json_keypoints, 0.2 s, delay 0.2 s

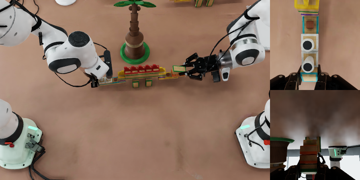R 280 -204 86, -7 94 -34, -100 -7 0, 32. L 239 199 56, 0 0 -100, -99 -15 0, 32. Camera -236 -6 1048, 40 2 -92, 0 -100 -2
{"right": {"points": [287.7, -316.5, 126.6, 305.5, -201.9, 86.1, 253.7, -205.7, 85.9]}, "left": {"points": [238.6, 199.9, 176.2, 213.4, 195.6, 56.2, 264.5, 203.3, 56.3]}}

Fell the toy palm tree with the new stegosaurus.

{"right": {"points": [287.6, -316.5, 127.5, 289.7, -203.1, 86.9, 269.7, -204.5, 86.9]}, "left": {"points": [237.6, 201.4, 177.6, 227.6, 200.3, 57.6, 247.4, 203.3, 57.6]}}
